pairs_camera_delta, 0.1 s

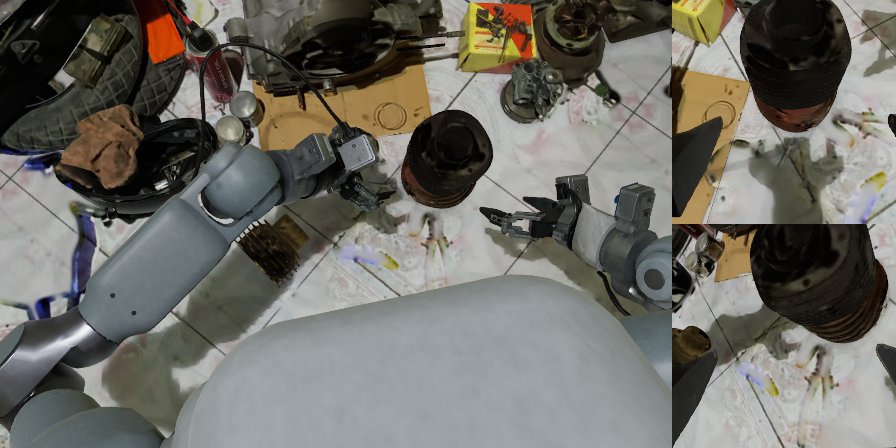R 273 -34 963, -53 -32 79, 85 -18 50, 101. L 77 -99 961, 67 -16 73, 38 91 -15, 101. Camera 1186, 0 -17 -99

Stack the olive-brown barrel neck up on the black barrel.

R: position x=-27 y=+4 z=+0 rotation rx=-2.8 ry=-2.6 rz=+1.4 grip=+1 | L: position x=-21 y=+13 z=-4 rotation rx=+0.0 ry=-0.4 rz=-2.1
